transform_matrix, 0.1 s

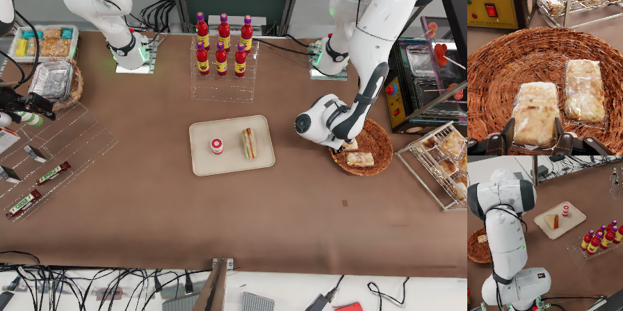R 465 -4 58, -10 71 -69, 99 14 0, 51. Camera 878 -488 1042, -32 0 -95, -4 100 1
matrix: -0.096 0.990 -0.100 0.465 0.686 0.139 0.714 -0.004 0.721 0.000 -0.693 0.058; gripper: 0.051

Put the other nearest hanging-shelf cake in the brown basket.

matrix: -0.097 0.990 -0.100 0.465 0.687 0.139 0.714 -0.004 0.721 0.001 -0.693 0.058; gripper: 0.011
